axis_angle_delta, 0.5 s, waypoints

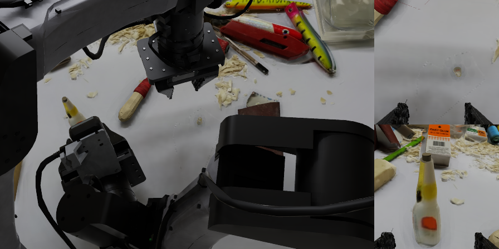R 200 139 59, 89 38 -26, 42 -90 10, 52. L 264 4 98, -2 0 -100, 30 -95 -1, 39. Camera -112 -1 739, 44 0 -90, -1 -100 0

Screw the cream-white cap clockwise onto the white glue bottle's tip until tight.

right position: 0.4 0.6 -0.4; rotation: -0.05 -0.64 0.76 0.5; gripper: 5.2
left position: -0.8 -1.9 -3.1; rotation: 0.09 -0.02 1.00 14.6; gripper: 4.0
